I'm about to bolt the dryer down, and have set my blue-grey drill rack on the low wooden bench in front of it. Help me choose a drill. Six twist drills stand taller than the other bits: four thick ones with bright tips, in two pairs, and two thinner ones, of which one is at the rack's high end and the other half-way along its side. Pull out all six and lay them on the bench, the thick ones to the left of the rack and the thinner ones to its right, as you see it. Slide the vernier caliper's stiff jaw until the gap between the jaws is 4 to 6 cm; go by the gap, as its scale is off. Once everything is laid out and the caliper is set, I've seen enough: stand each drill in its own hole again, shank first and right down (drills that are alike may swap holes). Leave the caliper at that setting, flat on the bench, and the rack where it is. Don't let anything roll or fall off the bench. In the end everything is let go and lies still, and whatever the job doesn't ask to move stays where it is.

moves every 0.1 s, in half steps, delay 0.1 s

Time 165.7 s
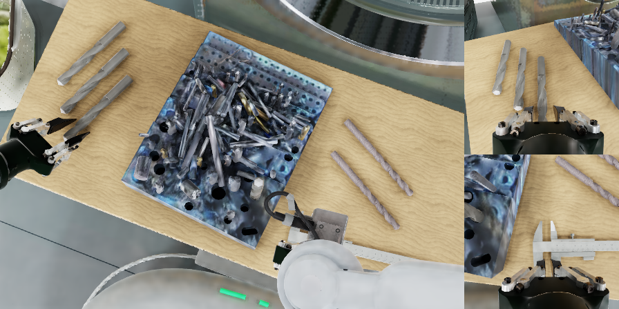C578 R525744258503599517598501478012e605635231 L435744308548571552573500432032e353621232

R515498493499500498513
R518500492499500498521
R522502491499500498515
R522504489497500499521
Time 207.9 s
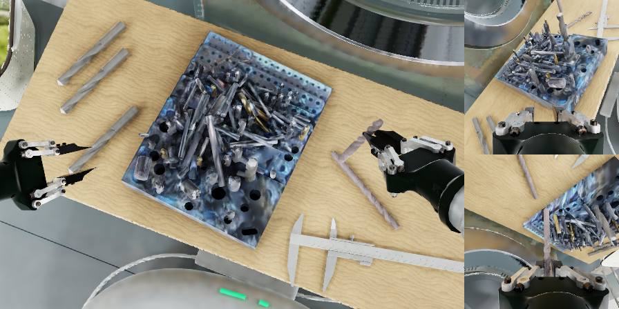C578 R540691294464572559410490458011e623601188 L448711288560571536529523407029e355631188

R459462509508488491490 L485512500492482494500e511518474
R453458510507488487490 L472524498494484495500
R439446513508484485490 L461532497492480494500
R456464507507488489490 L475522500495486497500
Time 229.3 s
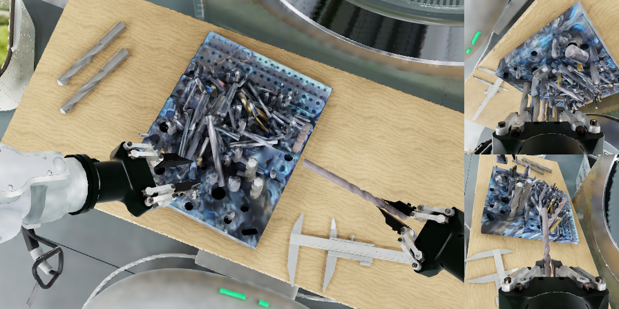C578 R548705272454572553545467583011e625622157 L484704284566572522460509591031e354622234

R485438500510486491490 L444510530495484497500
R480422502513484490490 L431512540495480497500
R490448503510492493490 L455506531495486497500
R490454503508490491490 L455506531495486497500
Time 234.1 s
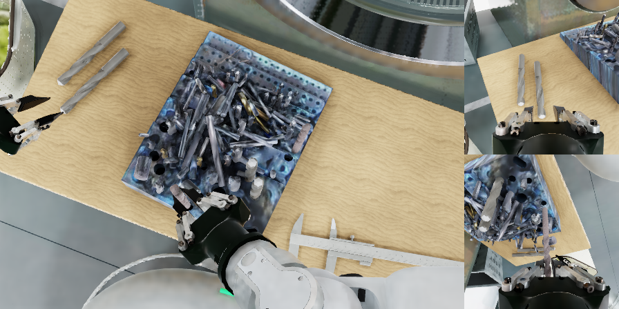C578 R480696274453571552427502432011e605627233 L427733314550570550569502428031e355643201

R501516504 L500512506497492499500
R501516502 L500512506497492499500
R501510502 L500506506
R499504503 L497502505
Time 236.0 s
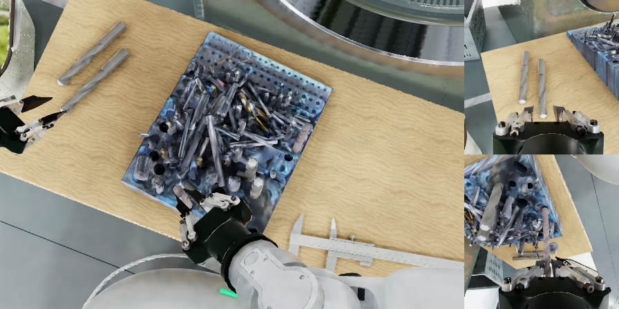C578 R481701274453571552427502432011e605630232 L427735315548570552573501432031e355645201

R501512497
R501506497
hold
hold
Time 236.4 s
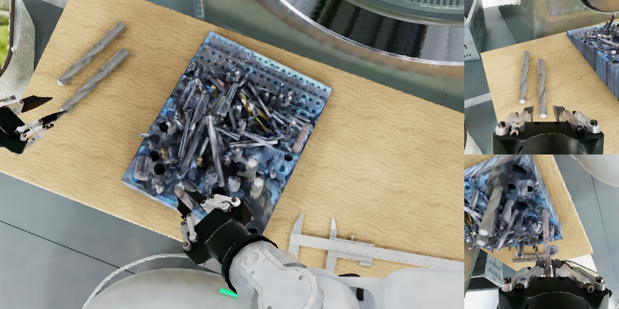C578 R481702274453571552427502432011e605631232 L427735315548570552573501432031e355645201

hold
R500512500
R500520500
R501524497
R499514498
R499512498501500502490
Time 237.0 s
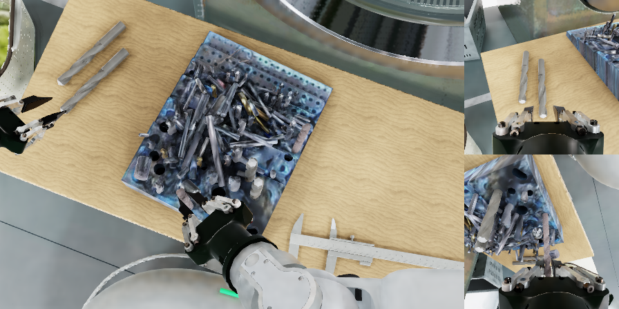C578 R481705274453571552426502432011e605633232 L427735315548570552573501432031e355645201

R497514499
R501518497
R502516499
R500512500
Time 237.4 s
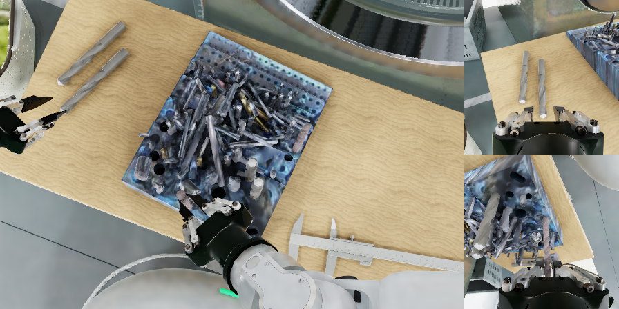C578 R481708274453571553427501432011e605634232 L427735315548570552573501432031e355645201

R500506500
hold
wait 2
R500502500501500502514 L509514510
R500502500501500502513 L518526517
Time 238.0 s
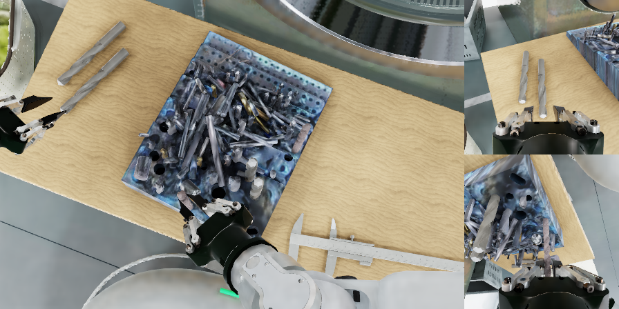C578 R480708274452570553427501432012e605635231 L428736316548570552573500432031e355645203

R502502499500500500511 L521530519
L512520511
L507514508
L507514510
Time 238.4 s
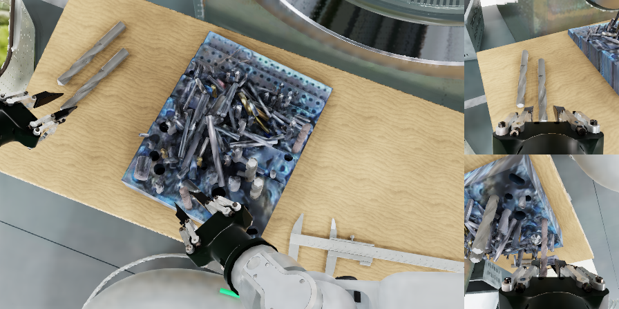C578 R481709274452570553427501432023e605635231 L431740319548570552573500432031e355647208

L509514510
L509514508
L508512506
L507512508
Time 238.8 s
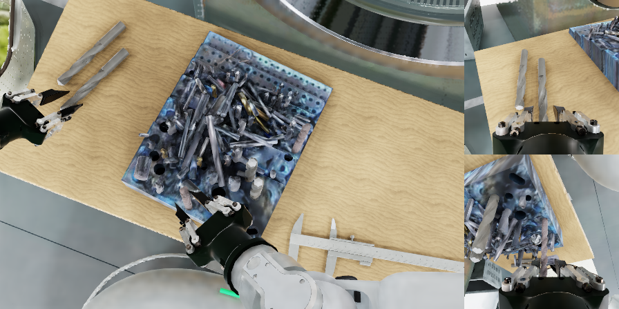C578 R481709274452570553427501432023e605635231 L432742320548570552573500432031e356649211

L507512508
L504508505
L503504501500500500469
L500500500500500500469
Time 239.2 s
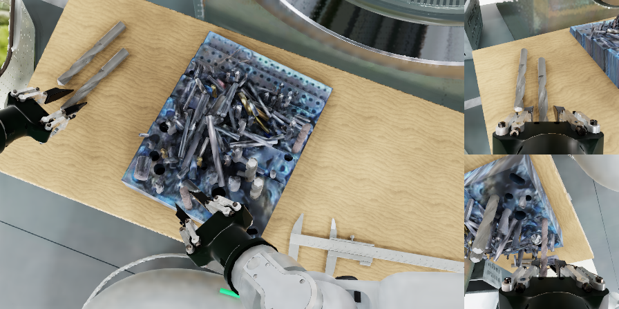C578 R481709274452570553427501432023e605635231 L433744321548570552573500432021e356650212

L500500500500500500480
L500502500500500500486
L500500500500500500486
L500500500500500500486
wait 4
L500476500504514505490
L501452497507528510490
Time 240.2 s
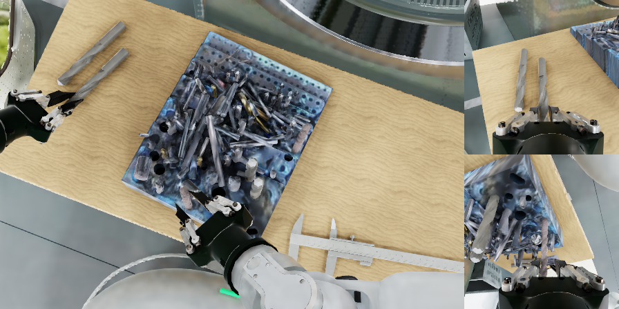C578 R481709274452570553427501432023e605635231 L433743320549571550571501429016e355648212

L511432496511528509490
L521428487510524505490
L527430479508524504490
L527428479508522506490
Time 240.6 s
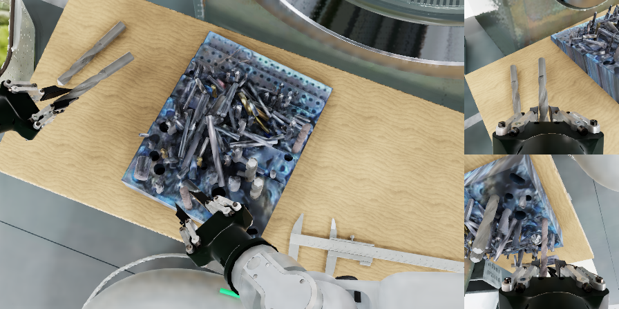C578 R481709274452570553427501432023e605635231 L435730318554571545556509418016e353641212

L530430476508522506490
L533430473508524504490
L532432473508524504490
L530432474510522505490
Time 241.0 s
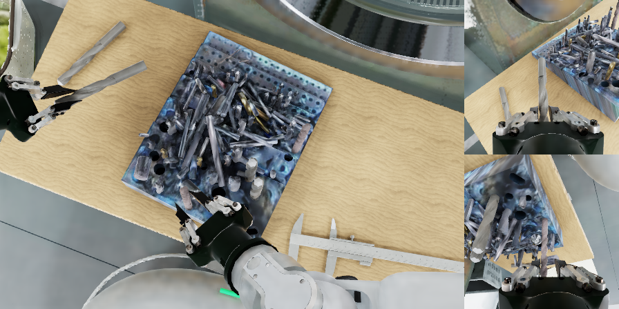C578 R481709274452570553427501432023e605635231 L440717313558572539541515410016e353638209

L529432472510522505490
L531432471509522503490
L530432474509522503490
L530432474508524506490
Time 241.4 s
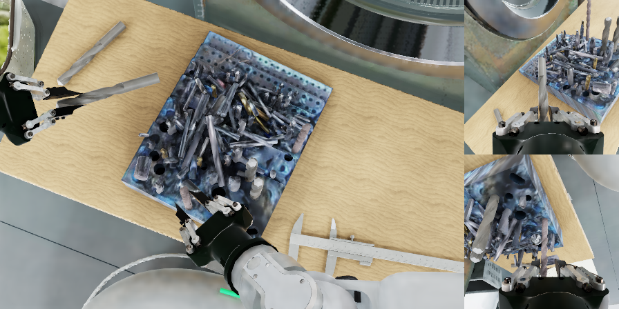C578 R481709274452570553427501432023e605635231 L446705307561572534526522406016e353637207

L530432474510524505490
L530432474510524505490
L529434472509522503490
L527432473512524505490
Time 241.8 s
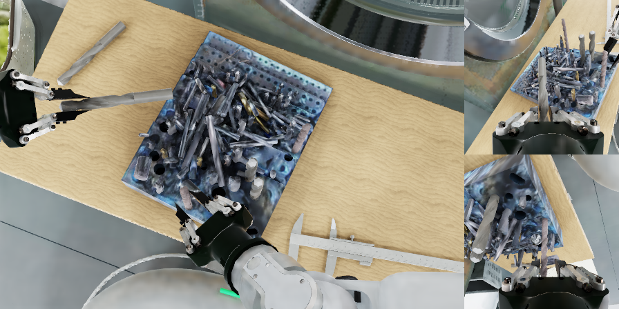C578 R481709274452570553427501432023e605635231 L451692302564572527509528404016e352636208

L529432472512528505490
L522448483509522503490
R510482491 L511474495537544511490
R517464482 L502492499565572520490
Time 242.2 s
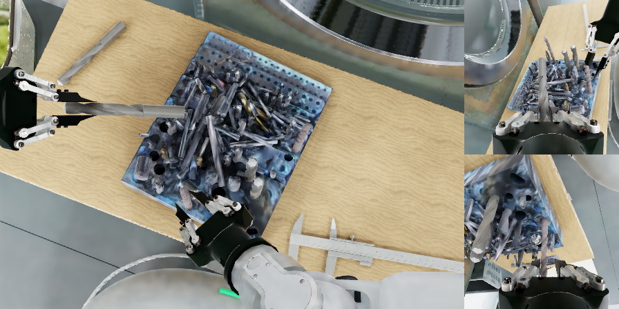C578 R481708274452570553427501432023e607633230 L455682298565572523485542411016e352636210

R528446475 L501498497563572522490
R533442473 L499500498554560519490
R534446475 L503498501547550515490
R546458486 L502498499547550515490
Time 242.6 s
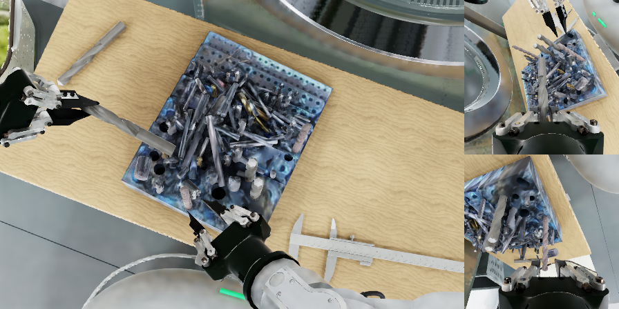C578 R488698269452570553427501432023e613627221 L454683299565572522443566452016e352637210

R561466495 L504496499551556516490
R568472502 L503496497547552515490
R571476505 L503496497547552515490
R573482506500500500500 L504496499549556516490
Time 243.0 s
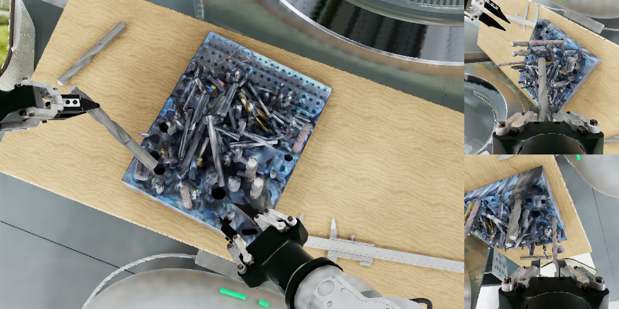C578 R499692268451570552428501431023e621621204 L454682300566572524426567502016e352632209

R576486510 L503502491548558519490e493330517
R579488511 L507504487555568523490e501390516
R579486511 L507504483558574524490e501458510
R575486512 L506502486553568521490
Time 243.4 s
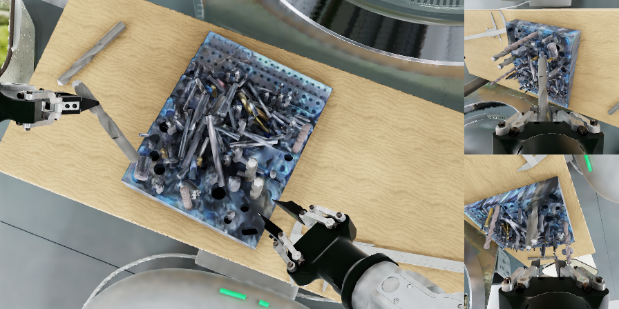C578 R511689268450570551429501430023e626619187 L455682301565572524427552544016e351614210

R566488511500502500500 L503500491562574523490
R559490509 L503498497570582524490
R538496507e498490467 L527490479549564516490
R516500505e500488494 L549484464526544509490e498530521
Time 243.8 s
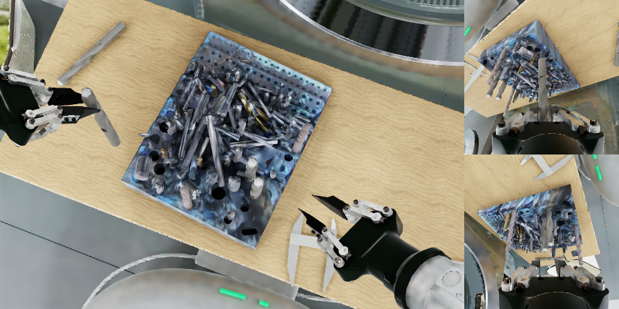C578 R523686270451570552428501430023e626618172 L457681299565573521459510591016e351615212

R502504499 L552480465511526503490e498534521
L551498469509522501490
L554518466509524503490
L553522462507524502490
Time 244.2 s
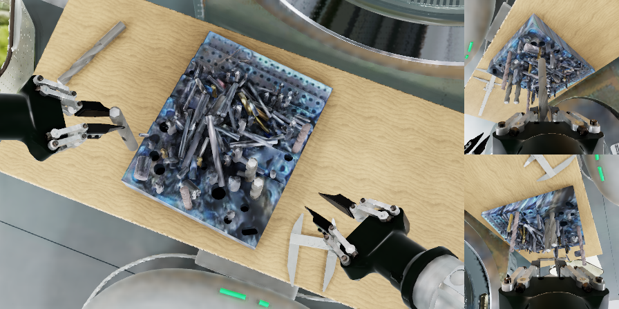C578 R523687270451570552428501431023e626617171 L467681292567573515476502597016e351618217

L531540478504512501490
L510554493
Re499486504 L500554494e500512508
Re500484506 L501542496e500516506
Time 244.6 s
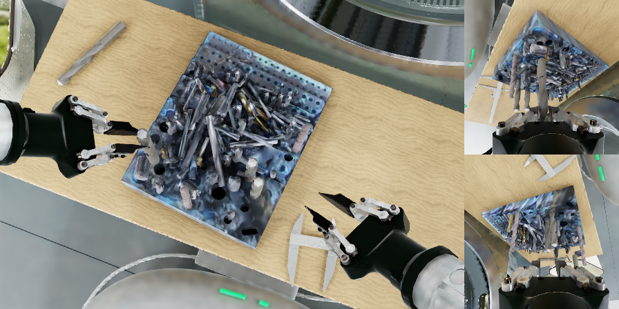C578 R523686270451570552428501431023e626616171 L471690289567573512482500598016e351618222

R501504497 L503530501
L501524502
L499520503
L500518500
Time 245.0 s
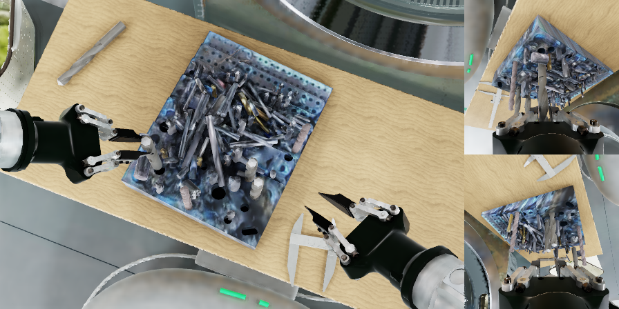C578 R523687270451570552428501431023e626615172 L471695289567573512481500598016e352619223

L500516500
L500516500
L498516501
Re500486506 L500516500e501512502
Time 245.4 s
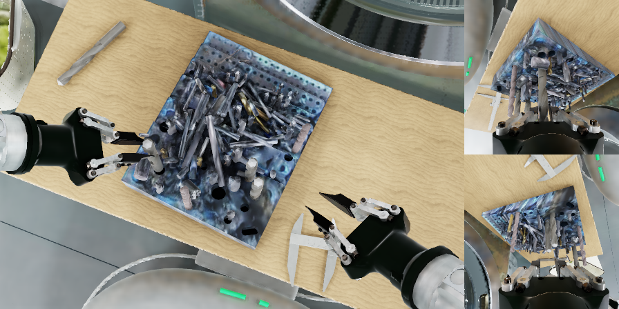C578 R523687270451570552428501431023e626614172 L471698289567573512481500598016e352619224

Re498484507 L501510502e500514500
R499504498
hold
hold
